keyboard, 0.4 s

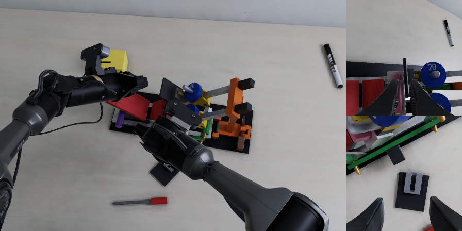R -10 839 282, 4 98 21, 81 9 -58, 47. L -78 772 426, 69 58 43, 70 -69 -20, 14. Camera 951, 0 91 41, 100 0 0

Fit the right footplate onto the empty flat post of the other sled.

R> a4 f20 s6 e4 l2 L> s1 x1
